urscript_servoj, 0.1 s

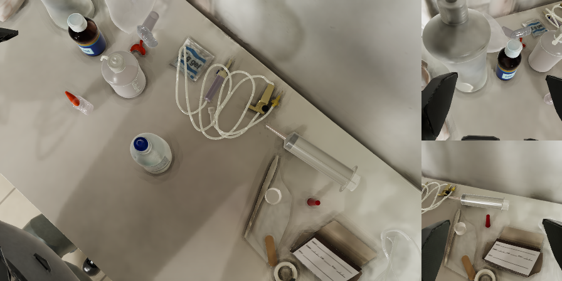R joints -8 -21 -58 -35 6 54 79, 239 -275 176, 87 38 -30, 39 -92 -6, 82. L joints 3 54 59 -11 -15 53 -79, 222 342 163, 75 -36 -55, -41 -91 4, 82. Camera 225 -96 746, 11 12 -99, 69 -73 -1
servoj([-0.1343, -0.3695, -1.0049, -0.6066, 0.1016, 0.9364, 1.3816]) # right
rq_move(0) # right
servoj([0.0581, 0.9391, 1.0215, -0.1999, -0.2547, 0.9219, -1.3794]) # left
rq_move(0) # left

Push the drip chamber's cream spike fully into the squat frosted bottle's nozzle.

servoj([0.0622, 0.6969, 0.9834, -0.6223, -0.3197, 1.1300, -1.1206]) # left
